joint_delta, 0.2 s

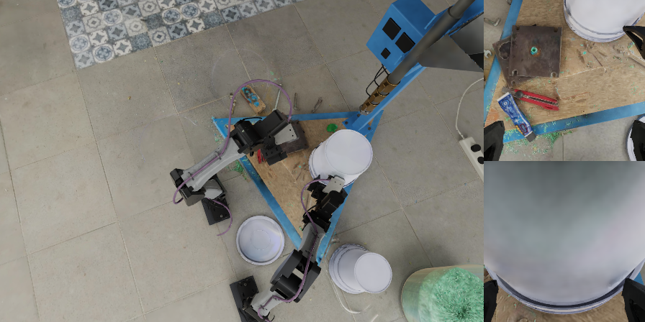R joints 34 121 75 14 -9 -4, 462 109 97, 61 59 -53, 69 -73 -1, 90. L joints 13 74 91 -79 6 12, 272 279 306, 48 1 -88, 0 -100 -2, 90. Camera 42 10 1262, 10 26 -96, 94 -35 0

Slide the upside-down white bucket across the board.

R501514510495513501500
